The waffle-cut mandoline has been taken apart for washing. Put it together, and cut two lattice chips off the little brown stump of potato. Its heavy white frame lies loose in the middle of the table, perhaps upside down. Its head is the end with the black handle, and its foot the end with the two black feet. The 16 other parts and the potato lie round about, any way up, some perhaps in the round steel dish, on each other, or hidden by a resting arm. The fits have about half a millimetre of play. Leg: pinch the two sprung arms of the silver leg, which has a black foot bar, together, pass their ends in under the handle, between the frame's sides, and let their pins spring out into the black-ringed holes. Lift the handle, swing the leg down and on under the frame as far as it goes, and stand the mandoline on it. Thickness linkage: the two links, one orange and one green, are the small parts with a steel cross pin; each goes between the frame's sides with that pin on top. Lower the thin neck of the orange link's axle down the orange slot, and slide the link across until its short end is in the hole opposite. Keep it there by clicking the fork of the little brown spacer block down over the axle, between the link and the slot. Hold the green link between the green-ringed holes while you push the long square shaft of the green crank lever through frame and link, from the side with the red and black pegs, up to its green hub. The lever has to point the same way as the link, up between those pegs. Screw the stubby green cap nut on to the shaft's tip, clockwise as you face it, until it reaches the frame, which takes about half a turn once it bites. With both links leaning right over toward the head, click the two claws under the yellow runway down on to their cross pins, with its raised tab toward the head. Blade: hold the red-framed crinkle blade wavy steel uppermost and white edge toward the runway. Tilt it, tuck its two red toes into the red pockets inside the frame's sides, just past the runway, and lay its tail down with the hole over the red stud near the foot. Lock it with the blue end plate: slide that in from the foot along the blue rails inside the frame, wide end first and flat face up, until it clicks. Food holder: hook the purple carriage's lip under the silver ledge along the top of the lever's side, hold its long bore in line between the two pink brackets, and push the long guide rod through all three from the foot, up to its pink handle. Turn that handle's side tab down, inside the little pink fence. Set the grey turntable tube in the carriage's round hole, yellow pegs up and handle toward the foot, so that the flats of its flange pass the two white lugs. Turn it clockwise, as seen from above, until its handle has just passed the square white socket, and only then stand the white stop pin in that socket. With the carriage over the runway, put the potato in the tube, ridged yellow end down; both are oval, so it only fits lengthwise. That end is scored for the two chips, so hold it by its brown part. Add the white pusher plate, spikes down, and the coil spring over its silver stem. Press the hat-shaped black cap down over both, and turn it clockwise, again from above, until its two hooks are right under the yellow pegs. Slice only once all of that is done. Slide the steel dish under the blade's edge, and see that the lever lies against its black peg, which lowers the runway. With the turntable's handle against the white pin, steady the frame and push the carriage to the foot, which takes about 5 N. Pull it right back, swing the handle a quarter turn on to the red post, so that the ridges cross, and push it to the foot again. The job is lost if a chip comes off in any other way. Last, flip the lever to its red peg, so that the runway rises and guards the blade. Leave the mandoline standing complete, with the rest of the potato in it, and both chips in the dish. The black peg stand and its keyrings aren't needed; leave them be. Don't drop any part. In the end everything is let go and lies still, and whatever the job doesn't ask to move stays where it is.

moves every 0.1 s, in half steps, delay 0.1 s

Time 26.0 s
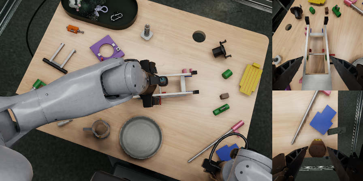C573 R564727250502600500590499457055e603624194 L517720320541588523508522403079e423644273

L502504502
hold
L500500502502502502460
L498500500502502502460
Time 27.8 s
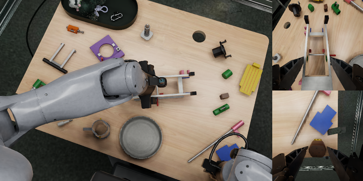C573 R564727250502600500590499457055e603624194 L515720319539590522507521402068e422643273

L518432515505500495490
L516450515505500495490
L515470513503502495490
L512482510
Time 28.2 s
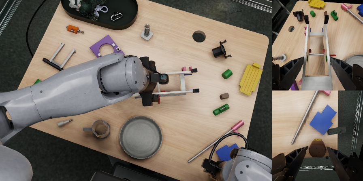C573 R564727250502600500590499457055e603624194 L516712319539589522507521402068e420642274

L513484511
L512486510
L512486510
L512486508
L512486508
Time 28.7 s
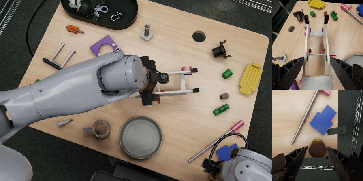C573 R564727250502600500590499457055e603624194 L516712319539589522507521402068e420642275

L512488506
L512488506
L512488506
L512488506
L512488506
L509492504
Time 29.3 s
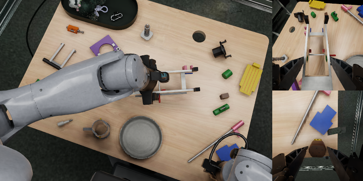C573 R564727250502600500590499457055e603624194 L516711320540589522507521403068e421642275

L504496501
hold
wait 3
R500486500 L500470502505502497490
R500470500 L502442502511504495490
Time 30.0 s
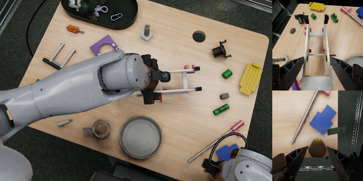C573 R563726249501600500590499457055e604623194 L517710320541588523507522403068e420641275

R505462503 L505440503521512491490
R505462505 L502454502528518488490
R503448512504500501524 L500472498528518488490
R500434520507500505524 L499482494526518490490
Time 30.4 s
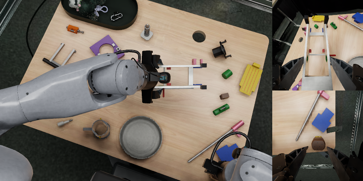C573 R562719249500600500590499457060e606619193 L519698320550580532500537407068e414638274

R502434534515496513512 L499486494528518490490
R500440545523494521500 L501486494528518488490
R510466526515496511500 L499496494515512495490
R512472524513494511500 L499496494515512495490
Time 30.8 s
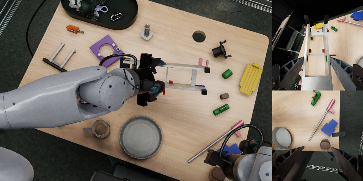C573 R561706257489599511591515460078e610608192 L520695320562568539492555417068e407634270

R494466538517492523500 L502488498526516488490
R506462544521490522500 L500490498530518487490
R509464547521488522500 L499496496528518490490
R509466547519488522500 L499496496528518490490
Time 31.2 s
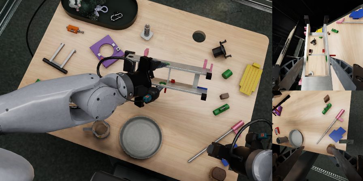C573 R558700264471593522589535470078e612601191 L521692319572555542489569429068e404632269

R507466552519488522500 L500492498528518488490
R505466552518488525500 L500494498528518488490
R504466552518488525500 L498496500528516488490
R500468555518486525500 L500494498528516488490
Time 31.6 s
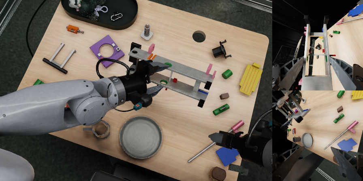C573 R557692273451582530582555485078e612600191 L522689319582539541487584447068e402631268

R499466558516484525500 L500494498528518488490
R497466562516484527500 L502492498528518488490
R496464564516484527500 L503490503530516487490
R494464565514484528500 L507486503529516485490
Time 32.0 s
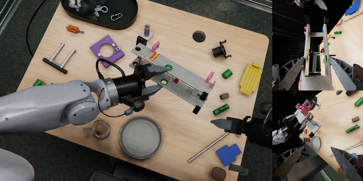C573 R556685283432567530570571502078e611608196 L522688318591523536489594467068e402631268

R492462567512484528500 L507486503528518486490
R491464568510482528500 L504486501528518486490
R487462569510480528500 L505482503529516485490e521518503
R483460571508482529500 L505482503529516485490e524520505
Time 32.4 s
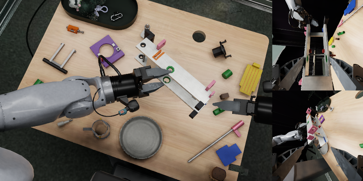C573 R554678295416549523553583517078e608618207 L523685316597508525495599489068e405633270

R481460572507482529500e483512608 L506478507529516483490
R488476548504488518500e492496574 L503484512516508488490
R488478546505488511500 L504482507514506489490
R479470552504486520500 L506480499522512487490
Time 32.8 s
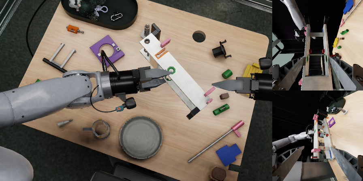C573 R551672305407533514535590525078e605622225 L524683316599497515503600506068e409636272

R477474546504488518500 L507482503518510490490
R463486537503492512500e477494561 L505478505516508490490
R454492531500494508500e480494549 L504474501518510488490
R452494525499494504500 L506474501516510488490
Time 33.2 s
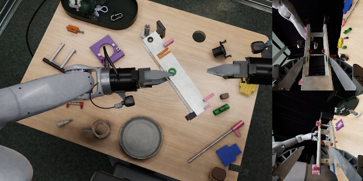C573 R544667313403521508523593528078e600622237 L525680315599489505510598518068e412637274

R469494519501496504500 L505480505510506492490
R487500507 L505474503509502494490
L506468501507502494490
Re506482507 L506466499507502494490
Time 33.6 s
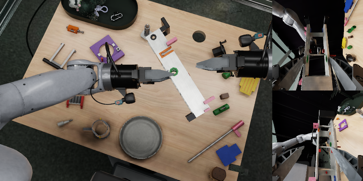C573 R539667316402519505520594529078e597622243 L526676315599485499515596525068e414637276

Re508480508 L505472503505502495490
R506504499 L503476503505500495490
R504500501 L501478506505500495490
L501478506503500495490
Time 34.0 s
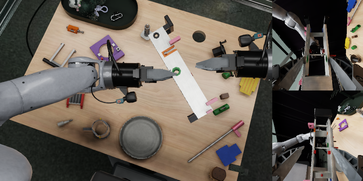C573 R539667316402519505520594529078e598620244 L527673314599484496516595527068e414636277

L501478506
Re506486507 L501478506503500495490
Re506484507 L501478506505500495490
R504502499 L501482506503498495490
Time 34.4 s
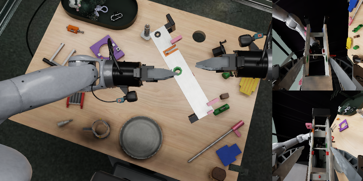C573 R539666316402518506519594529078e598619244 L528671314599484495517595528068e413636277

L499486506
L498488509
L498490509
L497492507
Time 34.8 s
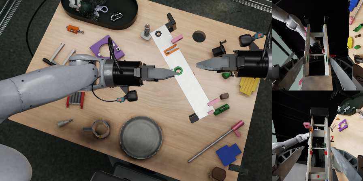C573 R539667316402519505520594529078e598618244 L528670314598483495518594529068e413635277

L499492506
L499490506
L499492506
L499492506
L499492506
L497492507
L499492506
L499492504
L499492504
L499494504
L499494504
L499494504
L499492504
L499492504
L498494502
L498494502
L498494502
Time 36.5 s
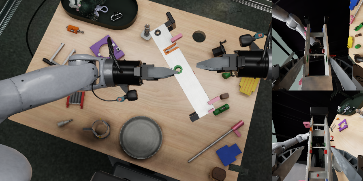C573 R539667316402519505520594529078e598618244 L528669314598483495518594529068e413635277

hold
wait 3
R498504500
R494506501498500502500
R490508500
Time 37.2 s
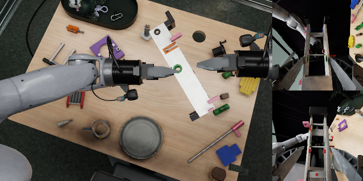C573 R539667317402519506520594529078e598618245 L528669315598482496519594529068e413635277

R487508499
R487506499
R491504498
R493500497e501492506
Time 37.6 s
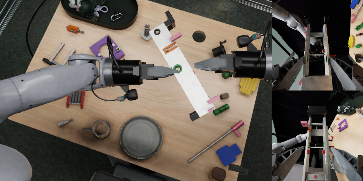C573 R538668317402519505519594528078e597619245 L528669315598482496519594529068e413635277

R496500499e501492506
hold
hold
hold
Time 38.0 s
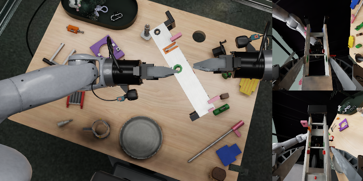C573 R537668316402518505519594528078e598618246 L528669315598482496519594529068e413635277

hold
R490500502
R482500502
R480500500
R482500500
R484502500
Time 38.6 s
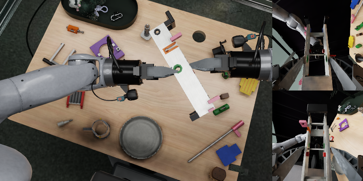C573 R535668317402519505520594529078e597618246 L528669315598482496519594529068e413635277

R485500499
R487500499
R488500501e499492506
R488500501e500492508
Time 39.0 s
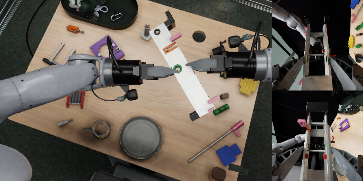C573 R533669317402518506519594529078e597619246 L528669315598482496519594529068e413635277

R490502500
R494498501
hold
R498500500500500500460
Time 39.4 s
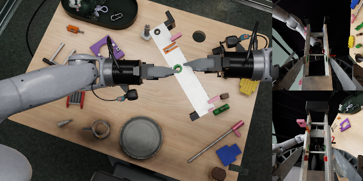C573 R531669317402518505519594528078e597618247 L528669315598482496519594529068e413635277

R498500500500500500460
R498500500500500500460
R498500500500500500460
R498500500500500500460
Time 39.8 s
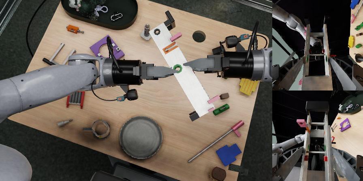C573 R531669317402518505519594528074e597618247 L528669315598482496519594529068e413635277

hold
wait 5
L502500500500500500514
L502500500500500500511
L502500500500500500508
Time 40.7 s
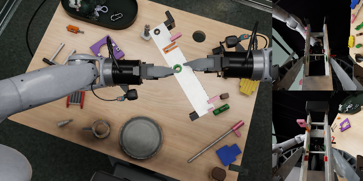C573 R531669317402519506520594528074e597618247 L528669315598482496519594529074e413635277

R500494498
R498494498
R498496498 L500506500
L500506500
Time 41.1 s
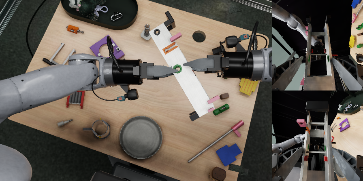C573 R531669317402519505520594529074e597618247 L528668315598481496520594529079e413635277

L500506500
L500506500
L500506500
L498506498
L498506498
L498506498
L498506498
L498506498
L498506498
L498506498
L498506500
L498504500
L498504500
L496508501
L492510500
L492512500
